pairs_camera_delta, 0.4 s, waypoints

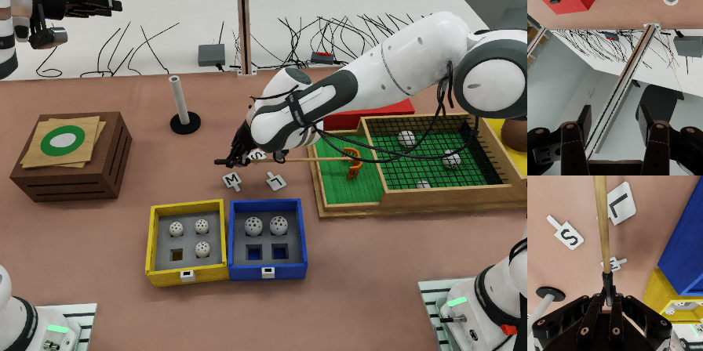R -99 -40 1000, -51 54 68, 5 80 -60, 17. L -355 -392 792, 64 -22 73, -76 -9 64, 50. Camera 869, 0 -60 -80

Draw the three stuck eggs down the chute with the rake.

R: position x=+20 y=+0 z=+0 rotation rx=-0.1 ry=-0.1 rz=-0.1 grip=-17 | L: rotation rx=+0.0 ry=+0.1 rz=+0.0 grip=-1
